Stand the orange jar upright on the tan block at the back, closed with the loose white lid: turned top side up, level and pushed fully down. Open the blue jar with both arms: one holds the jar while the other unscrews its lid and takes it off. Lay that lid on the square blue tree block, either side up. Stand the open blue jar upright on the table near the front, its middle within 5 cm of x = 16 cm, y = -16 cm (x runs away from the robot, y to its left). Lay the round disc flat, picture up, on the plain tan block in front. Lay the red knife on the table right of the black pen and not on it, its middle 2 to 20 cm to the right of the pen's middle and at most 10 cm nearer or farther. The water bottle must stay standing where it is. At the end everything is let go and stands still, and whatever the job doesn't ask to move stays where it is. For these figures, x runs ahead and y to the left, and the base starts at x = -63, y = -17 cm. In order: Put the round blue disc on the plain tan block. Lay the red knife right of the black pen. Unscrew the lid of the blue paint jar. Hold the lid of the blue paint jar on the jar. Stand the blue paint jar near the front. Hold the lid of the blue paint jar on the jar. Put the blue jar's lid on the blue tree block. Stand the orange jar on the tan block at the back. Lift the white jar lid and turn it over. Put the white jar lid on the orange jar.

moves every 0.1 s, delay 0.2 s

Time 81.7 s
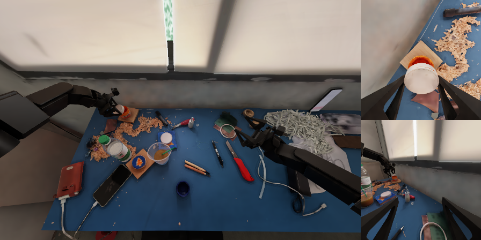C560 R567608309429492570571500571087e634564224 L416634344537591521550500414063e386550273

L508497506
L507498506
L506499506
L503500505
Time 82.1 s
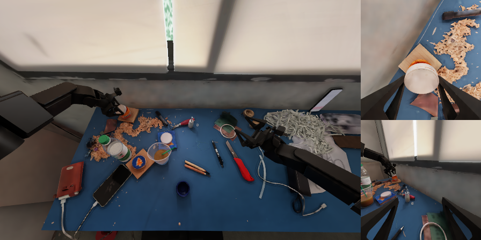C560 R567608309429492570571500571087e634564224 L418635345538590521550499413063e387550274

L501501504
L501501503
L501501502
hold
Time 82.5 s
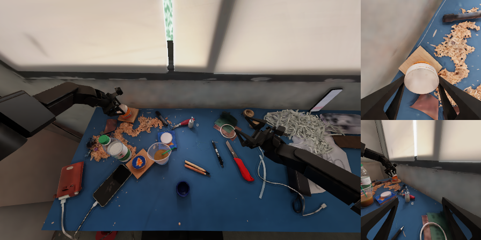C560 R567608309429492570571500571087e634564224 L419635346538590521550499414063e388551275

hold
hold
hold
hold
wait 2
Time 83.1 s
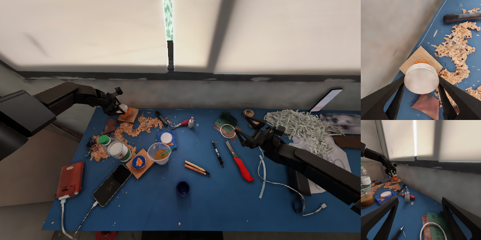C560 R567608309429492570571500571087e634564224 L419635347538590522550499414063e388551276

hold
L502501500498501503490
L503502500496501506490
L504502501495500508490
L504502502495499509490
L504502501494500510490
L505503499493500511490
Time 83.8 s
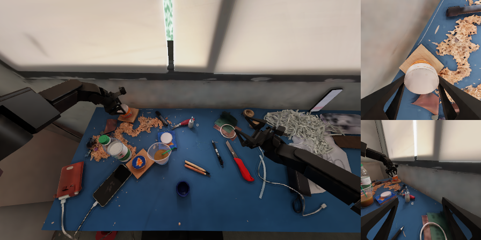C560 R567608309429492570571500571087e634564224 L419636348526595516550500414063e391551278

L505503499493500511490
L505504499493501510490
L504505499494500508490
L503506499495499506490
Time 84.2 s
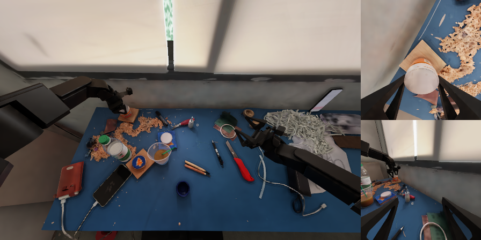C560 R567608309429492570571500571087e634564224 L420637348508599506550501413063e395551283

L502505498497499502490
L502504498
L501504496
L501504496
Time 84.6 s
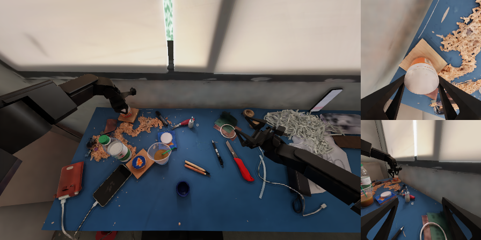C560 R567608309429492570571500571087e634564224 L420638348502600502550501413063e398551286

L501504496
L501504496
L501504496
L501504496
L501504496
L501504496
L501504496
L501504496
L501504496
L501503496499500499526
L501501496499500499526
L501499496499499499524
L500496498500499499505
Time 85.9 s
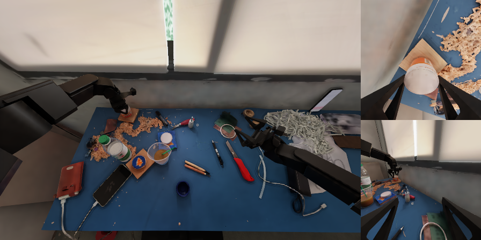C560 R567608309429492570571500571087e634564224 L421638348502600502549500413083e398551286

L499487499
L498478499
L498465495
L491455492
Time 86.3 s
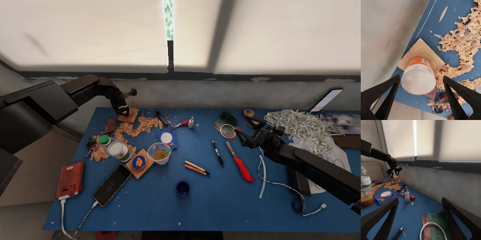C560 R567608309429492570571500571087e634564224 L423637346502600499549498413087e396551284

L487455484503500499500
L490460479503501499500
L493470479503501499500
L494479482
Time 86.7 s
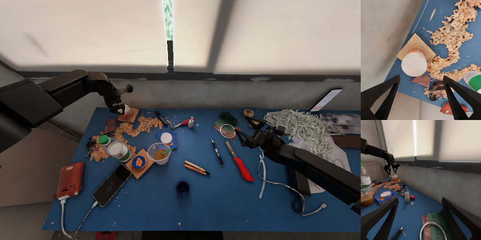C560 R567608309429492570571500571087e634564224 L420624341502600499551498414087e389547279

L497489487
L496492494
L496493498
L495493498
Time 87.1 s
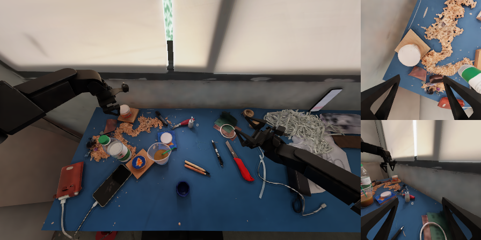C560 R567608309429492570571500571087e634564224 L420620337502600500550499413087e384544274

L495494498
L495494498
L495496498
L498498498
hold
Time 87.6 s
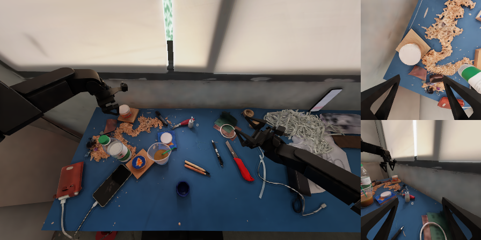C560 R567608309429492570571500571087e634564224 L418619337503600501550500414087e383544273

hold
hold
hold
hold
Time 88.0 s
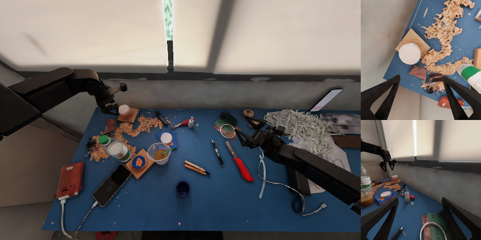C560 R567608309429492570571500571087e634564224 L419619336503600501550500414087e383544272

hold
hold
hold
hold
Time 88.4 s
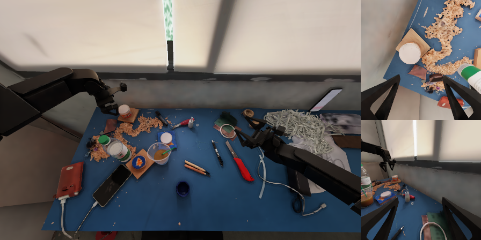C560 R567608309429492570571500571087e634564224 L418619336503600501550500414087e383543272

hold
hold
hold
hold
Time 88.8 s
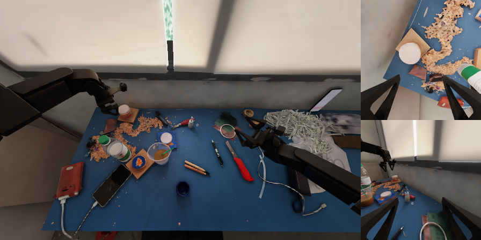C560 R567608309429492570571500571087e634564224 L418619336503600501550500414087e383543272

hold
hold
hold
hold
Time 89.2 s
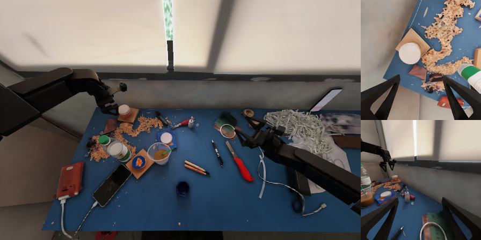C560 R567608309429492570571500571087e634564224 L418619336503600501550500414087e383543272

done
